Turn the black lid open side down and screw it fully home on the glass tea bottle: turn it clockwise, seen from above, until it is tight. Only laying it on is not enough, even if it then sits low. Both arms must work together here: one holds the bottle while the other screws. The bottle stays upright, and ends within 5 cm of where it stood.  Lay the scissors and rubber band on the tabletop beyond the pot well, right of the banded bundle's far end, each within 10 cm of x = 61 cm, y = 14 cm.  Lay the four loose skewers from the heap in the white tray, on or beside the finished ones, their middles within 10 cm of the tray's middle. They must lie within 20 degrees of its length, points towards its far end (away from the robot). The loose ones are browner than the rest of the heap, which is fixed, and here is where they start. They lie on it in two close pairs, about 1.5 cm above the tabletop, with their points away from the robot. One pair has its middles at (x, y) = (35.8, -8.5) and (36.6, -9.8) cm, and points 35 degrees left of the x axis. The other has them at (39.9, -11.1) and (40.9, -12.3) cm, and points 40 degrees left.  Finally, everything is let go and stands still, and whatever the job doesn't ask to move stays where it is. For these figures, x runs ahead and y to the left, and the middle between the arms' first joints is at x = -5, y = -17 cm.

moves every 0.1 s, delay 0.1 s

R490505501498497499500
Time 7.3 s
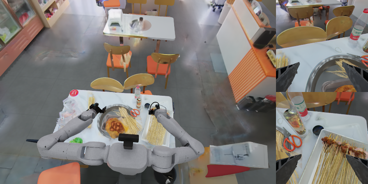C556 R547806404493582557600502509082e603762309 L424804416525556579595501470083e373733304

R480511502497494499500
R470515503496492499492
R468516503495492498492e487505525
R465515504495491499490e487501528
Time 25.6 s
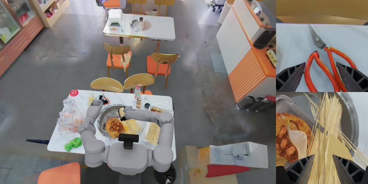C556 R481839399487597522586500551033e558751356 L413853458502577564600500497060e412772345

R497501499 L495511502
R499501499 L499506502500500500514
R499501499 L501501501500500500514
L503498502501501500512
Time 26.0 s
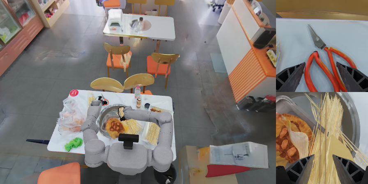C556 R480839399487597522586500551033e558751356 L411857458502577564600500497065e416772348

hold
L500496496
L499491492
L499484489
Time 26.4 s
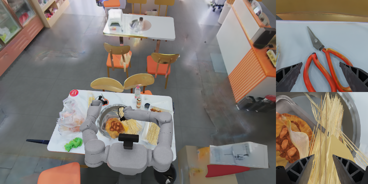C556 R480839398487597522586500552033e557751356 L412855457502577564600500497072e412772345

L499482488
L500484489
Re498495502 L500491493
Re498494502 L500493494
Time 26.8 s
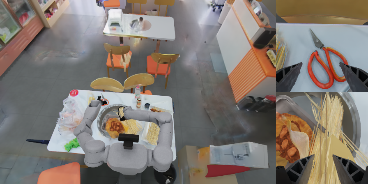C556 R480840398486597521586501552033e557751356 L411849454502576565600500496072e405773339

L500493494
L500492494
L500494495
L500495496
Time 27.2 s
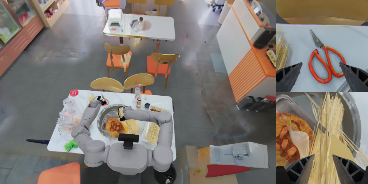C556 R480839398487597522586500552033e557750356 L411846452502576565600500496072e402772336

L500496496
L500496497
L500496497
L500496497
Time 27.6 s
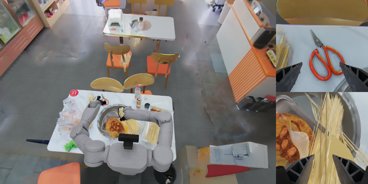C556 R480839398487597522586500552033e557750356 L411844450502576565600500496072e400772335

L500498498
hold
hold
hold
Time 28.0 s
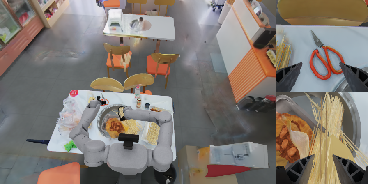C556 R480839398487597522586500552033e557750356 L411844450502576565600500496072e399772334

R500510499
R500519499
R501526497
R500526498
R500523498
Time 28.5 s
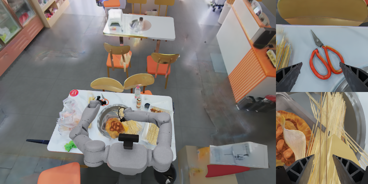C556 R480846399486597522586500552033e555753356 L411844450502576565600500496072e399772334

R500519498
R500515498
R500512498
R500507499
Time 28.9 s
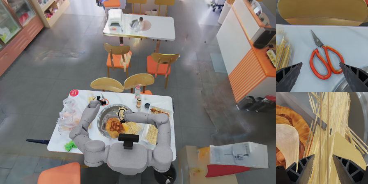C556 R480853398486597522586500552033e553756355 L411844450502576565600500496072e399772334

R501504499
R501502500500500500467
R501502500500500500467
R501501500500500500481
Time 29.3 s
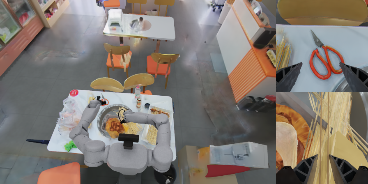C556 R479854398486597522586501552012e553757355 L411844450502576565600500496072e399772334

hold
hold
hold
R501496499
R501490499
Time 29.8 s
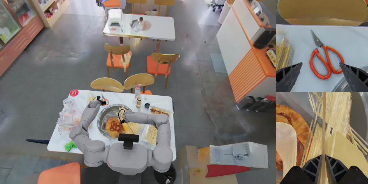C556 R480854398486597522586500552004e553756355 L411844450502576565600500496072e399772334

R500480500
R499472503
R499469503
R499469503
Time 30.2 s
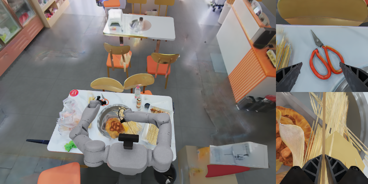C556 R480845397487597521586501551004e556753355 L411844450502576565600500496072e399772334

R499481503
R499492503e502501499
R500498501
hold
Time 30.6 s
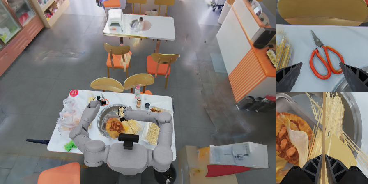C556 R480841398486597522586500552004e557751356 L411844450502576565600500496072e399772334

hold
hold
R510495496 L511500500500500500495
R520491492 L522499500501500500495
R529489490501504500497 L536500500501501499491
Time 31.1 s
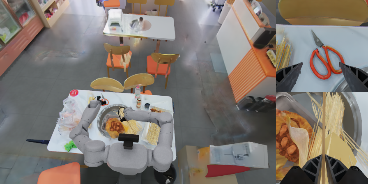C556 R482840396486597522585501552004e560751355 L413843450501576565600501497069e400773334

R532489489501507500497 L539500500501501499493
R533489488502509500497 L540500500501501499490
R534488489502511500497 L540501500502501499493
R533488487502512500497 L540502499502501499489
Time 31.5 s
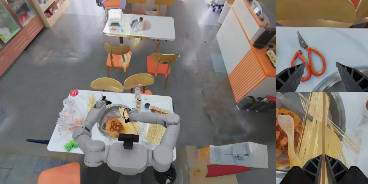C556 R494836392489596525590499543004e572748351 L426843450501575566600501497058e404776335

R533488488502512500497 L540503499501500499492
R533490488502511501497 L540503500501500499489
R535491490502512501497e529500477 L541503500502501499493
R537493492502512500497e527501476 L539504500502501499491
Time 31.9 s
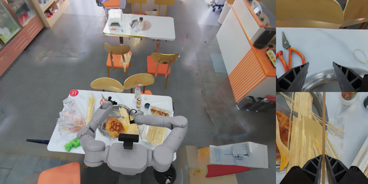C556 R509831387493595530597499526004e584747344 L442844451501573568600501497043e411780336

R536495493502512500497 L537505499501501499494
R537497495502512500497 L531505499501501500492
R537498496502512500497 L527504500501501500495
R538500498502512500497 L523503501501500500494
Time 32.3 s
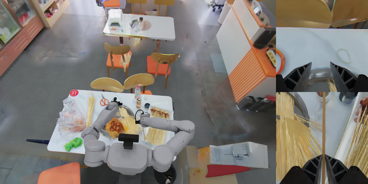C556 R521829385498594533599499511004e593746336 L453846450502573569600500497035e417783337

R538502499502512500497 L521502501
R539503499502513500497 L518502501501501500495
R538503499502512500497 L516501501
R538505499502512500497 L513501501
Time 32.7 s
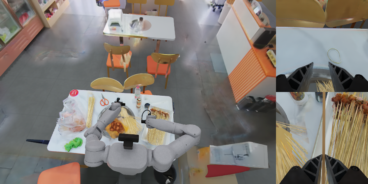C556 R536829386503593536600499494004e600745327 L460847450502572569600500497028e422784339

R538507499502512500497 L512500501
R536513498502512500497 L510500501
R534517499502513500497 L509500501
R527523497500508500497 L506500501
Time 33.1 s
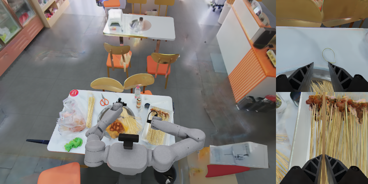C556 R550833386509592539597500478004e604744320 L464848450502572569600500496028e424784339

R521526498499503500497e502510491 L503499501
R514524498e500510495 L502499501
R508520497 L502499501
R503511498500500500515 L502499501
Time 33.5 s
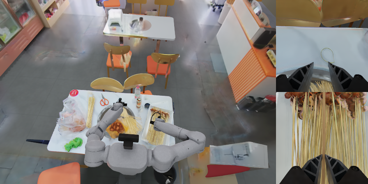C556 R557841386510592538596500473004e605747317 L464848450502572569600500496028e425784339

R500504499500500500515 L502499501
R500501500500500500511 L501499501
hold
R500495500
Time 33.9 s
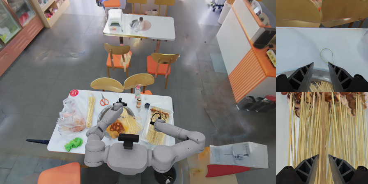C556 R557843386510592538596500473017e605747317 L465848451502572570600500496028e425784340

R500489500
R500482501
R500480501
R500481502
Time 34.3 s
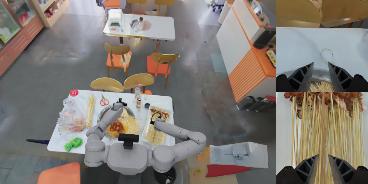C556 R557838385510592538596500473017e606746316 L465848451502572570600500496028e425784340

R500488502
R500491502
R500491500
R500490501
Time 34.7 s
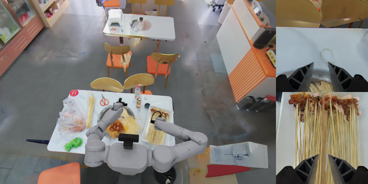C556 R557834386510592538596500473017e607744315 L465848451502572570600500496028e425784340

R501492501
R501493501
R500493501
R500493501
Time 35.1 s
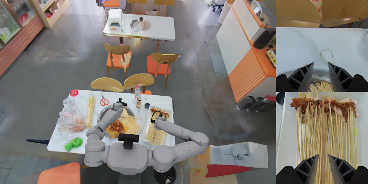C556 R557831386510592538596500473017e607743314 L465848451502572570600500496028e425784340

R500493501
R500496500
R500498501
hold
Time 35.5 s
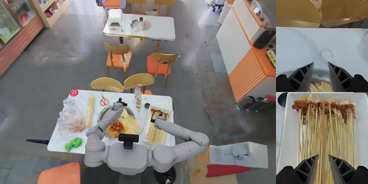C556 R557830386510592538596500473018e607743314 L465848451502572570600500496028e425784340

hold
R498499512500498500500 L500506507
R496498523501495500500 L500513514
R493497533501493500500 L500516516
R493498536501492499500 L500516516
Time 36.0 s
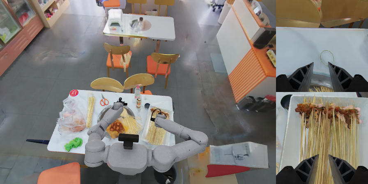C556 R556830393508592539598500479018e605743318 L465852455503572570600500496028e429782343

R491498539501492500500 L500514514
R491498538501492500500 L500512512
R492498539502492500505 L500509509
R491499538501491500505 L500507507
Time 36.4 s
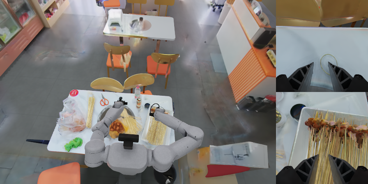C556 R553830405504592540599500489018e601744326 L465857460503572570600500496028e436780347

R491500537501492500500 L499504504
R490499538501492500500 L499503500
R489501537501492500500 L499503499499500500473
R489502538501492500500e479508522 L499504499499500500473
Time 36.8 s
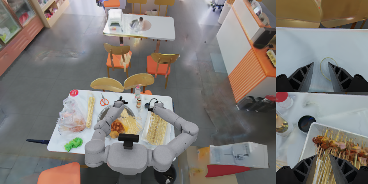C556 R550830420499591541600501501022e595745334 L465857462503571570600500496021e439778349

R489504535501492500500 L501504498499500500486
R489505533501493500500 L501503497
R490506528500493499505 L501503497
R490505525500494499505 L500503497
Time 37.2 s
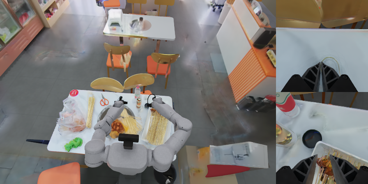C556 R546831433494591542599500512023e587747342 L465857462502571570600500496001e439778350

R491504521500495500500 L499497496
R493503519500496500500 L498491494
R496502514 L497484495
R496501509 L497481498
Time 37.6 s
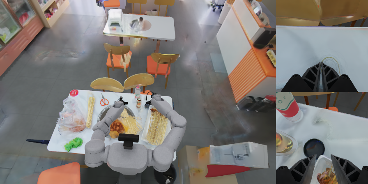C556 R543833442492591541598500519026e579748347 L465855459502573569600501496001e436779348

R496501506 L498484499
R497501505 L497487499
R498501504 L497490500
R498501504e494495505 L497493502
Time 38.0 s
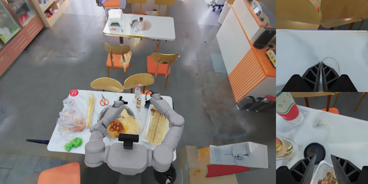C556 R542833444492591541598500519026e576748349 L466851458503572569600500496001e432781346

R498501505e493494506 L498496502
R498500507 L497497502
R498499505 L497497502
R498500504 L497496503
